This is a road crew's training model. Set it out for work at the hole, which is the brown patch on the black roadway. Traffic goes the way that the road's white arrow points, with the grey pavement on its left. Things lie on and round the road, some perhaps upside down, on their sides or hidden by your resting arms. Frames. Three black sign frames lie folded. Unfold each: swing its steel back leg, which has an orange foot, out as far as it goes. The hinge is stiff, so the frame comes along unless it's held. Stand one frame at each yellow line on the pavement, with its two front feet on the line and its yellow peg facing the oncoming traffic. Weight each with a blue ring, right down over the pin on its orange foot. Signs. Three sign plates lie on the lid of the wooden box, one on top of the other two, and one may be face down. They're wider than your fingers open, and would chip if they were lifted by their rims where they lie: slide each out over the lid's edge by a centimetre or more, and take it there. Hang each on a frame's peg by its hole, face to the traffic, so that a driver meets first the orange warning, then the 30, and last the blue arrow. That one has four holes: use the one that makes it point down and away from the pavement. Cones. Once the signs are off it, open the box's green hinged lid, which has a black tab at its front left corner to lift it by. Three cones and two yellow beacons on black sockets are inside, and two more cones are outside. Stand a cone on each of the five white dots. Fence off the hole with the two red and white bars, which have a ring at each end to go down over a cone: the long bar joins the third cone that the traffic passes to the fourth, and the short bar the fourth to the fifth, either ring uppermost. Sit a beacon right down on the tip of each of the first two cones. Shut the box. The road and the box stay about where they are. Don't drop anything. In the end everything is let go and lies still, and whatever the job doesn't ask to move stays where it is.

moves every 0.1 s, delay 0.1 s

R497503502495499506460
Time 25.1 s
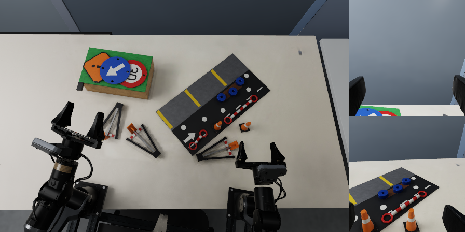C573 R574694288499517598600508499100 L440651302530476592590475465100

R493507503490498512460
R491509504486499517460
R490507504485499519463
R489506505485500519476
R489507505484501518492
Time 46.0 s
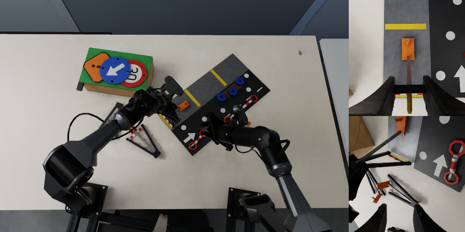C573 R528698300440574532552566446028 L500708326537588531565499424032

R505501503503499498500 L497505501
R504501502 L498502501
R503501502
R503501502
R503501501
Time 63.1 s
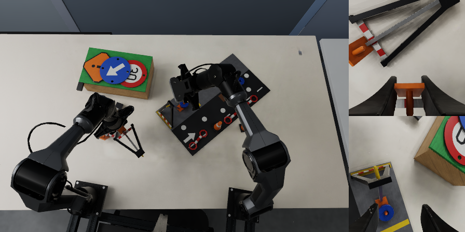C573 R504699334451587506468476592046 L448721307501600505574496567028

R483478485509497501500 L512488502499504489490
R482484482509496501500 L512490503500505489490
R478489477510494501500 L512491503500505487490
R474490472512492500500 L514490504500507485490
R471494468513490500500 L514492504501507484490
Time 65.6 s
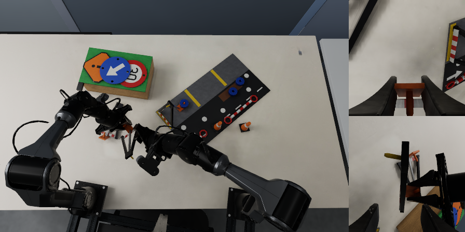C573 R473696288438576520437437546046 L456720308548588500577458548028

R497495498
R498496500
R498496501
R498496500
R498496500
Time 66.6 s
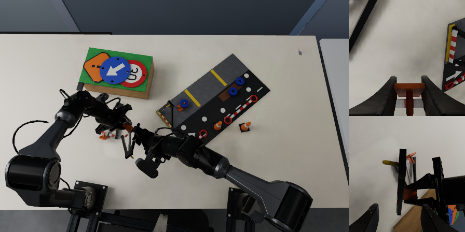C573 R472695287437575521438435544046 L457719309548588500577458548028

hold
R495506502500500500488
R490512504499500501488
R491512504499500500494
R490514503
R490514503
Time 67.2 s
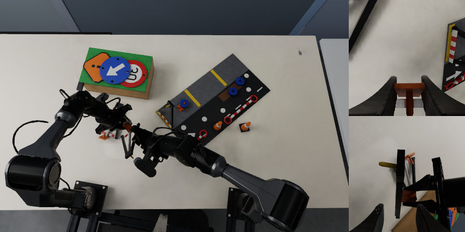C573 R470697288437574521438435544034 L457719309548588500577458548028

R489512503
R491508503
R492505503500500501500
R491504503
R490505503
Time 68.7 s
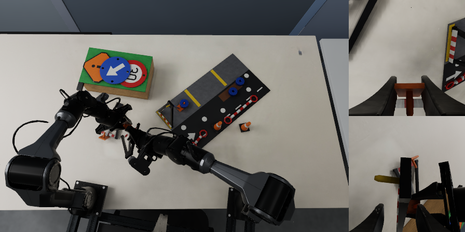C573 R465704289437575521438435544034 L457719309548588500577458548028

hold
hold
R500501500500500501466
R501501500500500501466
R501501500500500500482
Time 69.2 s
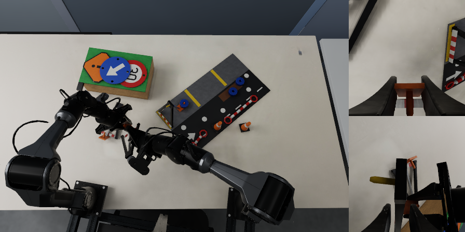C573 R465704289436574521439435544013 L456719309548588500577458548028

R501501500500500500493
R501501500500500500493
R501501500500500500493
R503503498495502497493 L495494502505497503490
R505505497490505494493 L491488504510495506490
R506506495487507492493 L487484505512494507490
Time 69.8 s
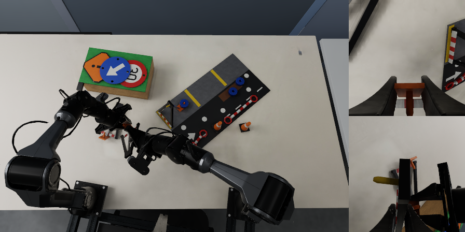C573 R465704289437575520438436545008 L456718309547588502577458548028

R507506496486507492493 L488484505512494507490
R507506496488506493493 L490486503510495507490
R506506496489506494493 L492489501509496506490
R506506497491505495493 L493491501508496505490
R505505497492504495493 L494491501507497504490
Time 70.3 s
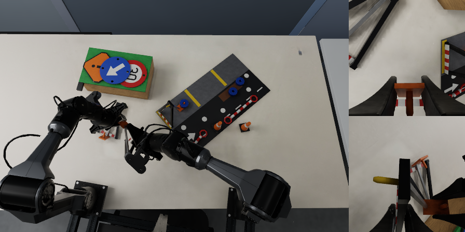C573 R466705288444582514437448558007 L452713311538591518577458548028

R505504498492504495493 L494491501507497504490
R505504498492504495493 L494491501507497504490
R505504499493504495493 L496492501506497503490
R505503499495503497493 L498495501505499502490
R504502500497502498493 L499497500503499501490
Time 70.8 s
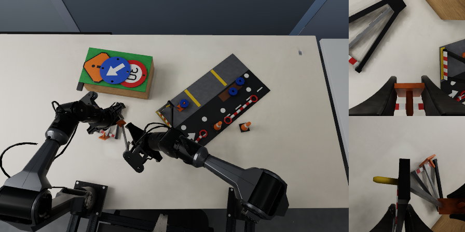C573 R467706287448585510437455564008 L450710311534591525577458548028

R504503500497502498493 L499498500
R504503500497502498493 L499498500
R504503500497502498493 L499498500
R503503501497502498493 L499498501
R503503501498503499493 L499498501
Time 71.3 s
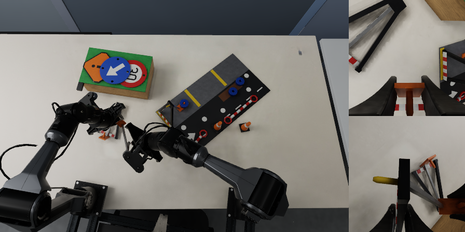C573 R467705287449585509437455563008 L450710311533591526576458549028

R503504501498503499493 L499498501
R503504501498502499493
R503504500498502499493
R502504500
R502503501
R502503501
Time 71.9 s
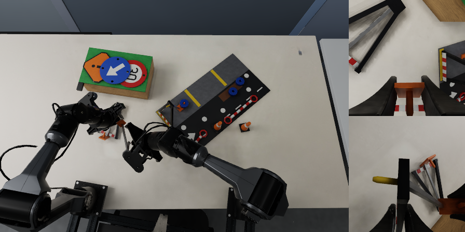C573 R467705287449586509437456564008 L450710311533590527576458549028

R502503501
R502503501
R502502501 L500500500500501500526
R502502501 L500500500500501500526
R501502501 L500500500500501500520
R495493499505495502493 L501503500
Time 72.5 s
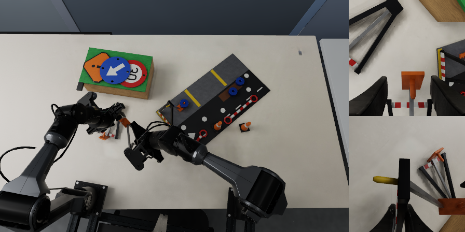C573 R470709287453588507440463571008 L450709311533590528577457547050

R492487499507493503493 L501503500
R492487499506494503493 L501503500
R493489499505496503493 L500503500
R494490500504497503493 L495490495
R496492501502499502493 L490476491
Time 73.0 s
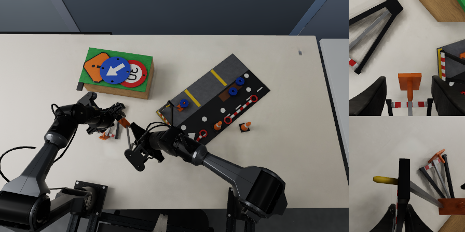C573 R469708287452587507438460567008 L449709311533590528577457547052

R498496501 L489475491
R504487509498505502493 L488479489498503503500
R511477516495510504493 L487486489498506505500
R512476517494511504493 L489490490498506505500
R517475519492514504493 L490501491498509507500
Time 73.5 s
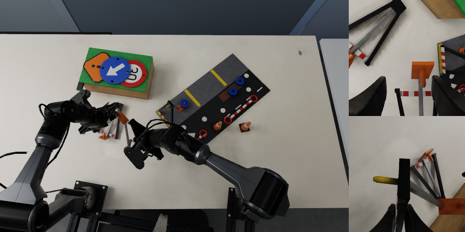C573 R469704289449586510440457568008 L446702309532591525579459546052

R520475520490516504493 L491510492497512508500
R520478518490516503493 L492514493497512509500
R522477520490517504493 L492518493495514509500
R524476520490518505493 L492520492495515510500
R522480518491516504493 L493518492495514508500
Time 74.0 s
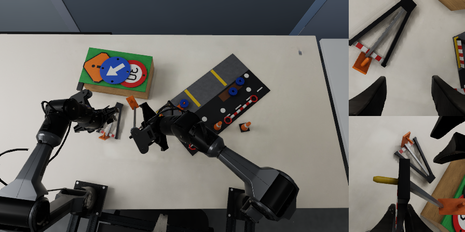C573 R476691299446583514459460582008 L442705307525595518589470534052

R524480518491517505493 L492519492494515509500
R526480519490519505493 L491521490493517509500
R523484516491516505493 L493519490494515508500
R525484517491517505493 L492519490494516508500
R528485518491519506493 L491521489492517509500
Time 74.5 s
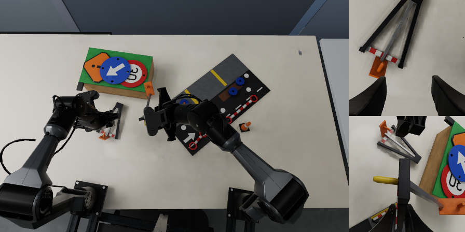C573 R486682308444581520482464592008 L439711306518598509597481517052

R522489514492515505493 L492518489493514507500
R524490516492517506493 L490518488492516508500
R527490518491519507493 L489520487491518509500
R532491522489522509493 L488522485490521509500
R534494524489523509493 L486523485489522510500
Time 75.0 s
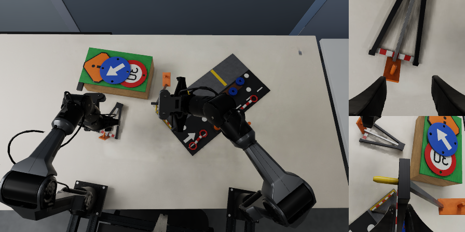C573 R496677316444578528507471595008 L435717304509600499600491496052

R532500525488523510493 L486522485489523509500
R531506525487522511493 L486521485489523509500
R530514526487522512493 L490514487491516506500
R529520527487521512493 L494508489494508504500
R518518519490515509493 L497504491496503502500
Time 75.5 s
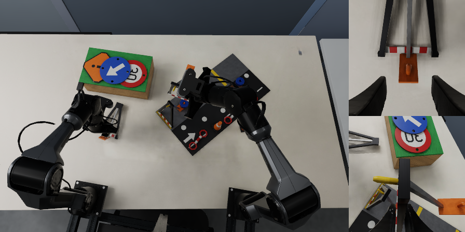C573 R509676327443574536539486591008 L431724301497599488595499470052

R516523519490513509493 L498503492497502502500
R516530521490514509493 L498503492497501502500
R516530521490513509493 L498503492497501502500
R517534521490513509493 L498503493497501501500
R517537521491513509493 L499502495
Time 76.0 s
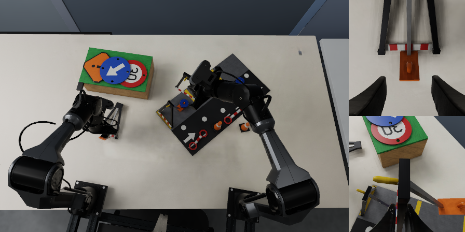C573 R516682335442572539554498584008 L431725300496599487595500468052

R517540521491513509493 L499501497
R518544520491513508493
R518545518491512507493
R519545516492512507493
R514535511494508505493
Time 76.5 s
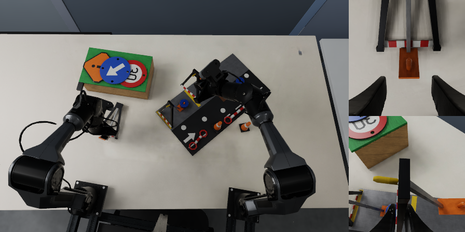C573 R523697344442569543569514572008 L430725299495599485595500468052

R511534507495507504493
R509534505495505503493
R509535503495505503493
R508533502495504502493
R506525500496503502493
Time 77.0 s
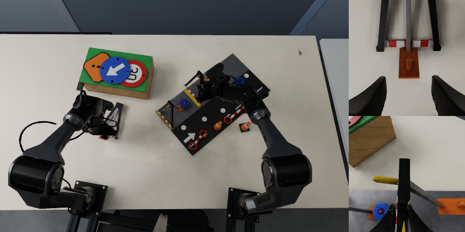C573 R527708347442568545573519566008 L430725299495599485595500468052

R504522499497502502493
R504520497497502501493
R503520496496501501493
R503520496496501501493
R502519496496501501493
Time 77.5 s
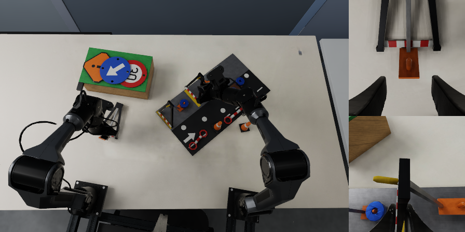C573 R528714348443568546575520564008 L430725299495599485595500468052

R502519496496501501493
R502518496497501501493
R502516495497501501493
R502513495497501501493
R501511495496500502493
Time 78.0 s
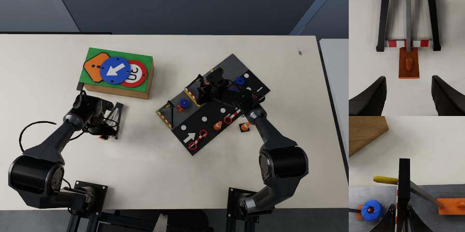C573 R528717348443568546575519563008 L430725299495599485595500468052

R501510495496500502493
R501510494496500501493
R500509495496500501493
R500507495497500501493
R500505496
